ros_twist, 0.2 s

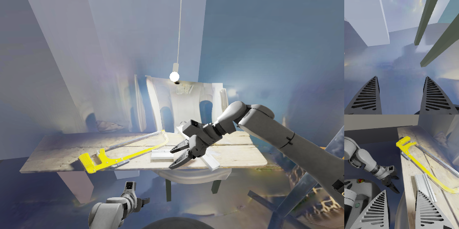R 446 18 86, 4 69 -72, 100 -6 0, 74. L 431 216 -249, 51 -3 -86, -2 -100 2, 119. Base. Camera 38 23 591, 83 -1 -55, -1 -100 0

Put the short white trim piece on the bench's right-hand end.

right_twist: {linear: {x: 0.000, y: 0.000, z: 0.000}, angular: {x: 0.00, y: 0.00, z: 0.00}}
right_gripper: {position: 0.074}
left_twist: {linear: {x: 0.000, y: 0.000, z: 0.000}, angular: {x: 0.00, y: 0.00, z: 0.00}}
left_gripper: {position: 0.119}
cmd_vel: {linear: {x: 0.049, y: -0.002}, angular: {z: 0.03}}
